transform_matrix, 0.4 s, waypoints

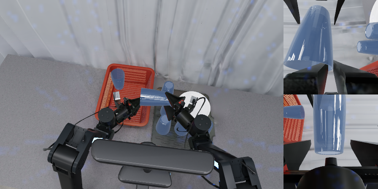R 421 -58 292, 72 69 0, 0 0 100, 82. L 429 44 256, 71 -71 2, -1 -3 -100, 8. Camera 2 22 1048, 49 3 -87, 10 -100 2
right matrix: -0.692 0.003 0.722 0.421 0.722 0.001 0.692 -0.058 0.001 1.000 -0.003 0.292; gripper: 0.082
left matrix: -0.709 -0.011 0.705 0.429 -0.704 -0.033 -0.709 0.044 0.031 -0.999 0.015 0.256; gripper: 0.008

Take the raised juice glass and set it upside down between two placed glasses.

right matrix: -0.692 0.005 0.722 0.424 0.722 -0.002 0.692 -0.046 0.005 1.000 -0.002 0.292; gripper: 0.083
left matrix: -0.710 -0.001 0.705 0.429 -0.704 -0.034 -0.709 0.044 0.025 -0.999 0.023 0.259; gripper: 0.000
